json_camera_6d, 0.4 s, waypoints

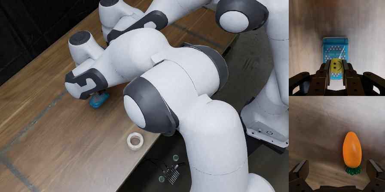R -119 -164 1146, 0 50 87, -27 83 -48, 85. L -198 -24 1070, 1 48 88, 81 51 -29, 16. Camera 986, 0 -52 -86
{"right": {"position": [-0.119, -0.164, 1.146], "rotation": [0.964, 0.232, -0.133, -0.267, 0.835, -0.482], "gripper": 0.085}, "left": {"position": [-0.198, -0.024, 1.070], "rotation": [0.581, -0.715, 0.389, 0.814, 0.506, -0.287], "gripper": 0.016}}

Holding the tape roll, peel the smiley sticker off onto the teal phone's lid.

{"right": {"position": [-0.124, -0.161, 1.149], "rotation": [0.961, 0.236, -0.143, -0.276, 0.821, -0.500], "gripper": 0.085}, "left": {"position": [-0.205, -0.009, 1.091], "rotation": [0.567, -0.705, 0.426, 0.824, 0.486, -0.292], "gripper": 0.000}}
